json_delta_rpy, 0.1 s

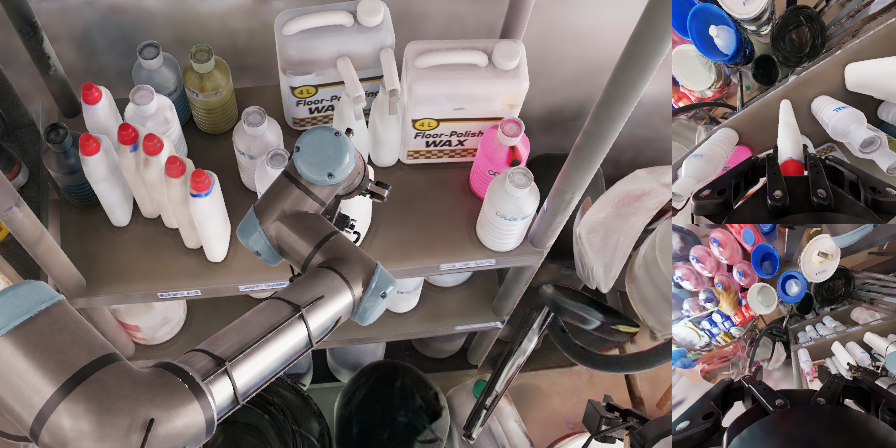R 379 -318 532, 50 1 -87, -3 100 0, 88. L 701 107 225, 34 -5 -94, 14 99 0, 37. Camera 86 -46 1546, 38 11 -92, 28 -96 0

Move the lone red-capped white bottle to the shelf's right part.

{"left": {"position": {"x": -0.1, "y": -0.1, "z": -1.2}, "grip": 0.08}}
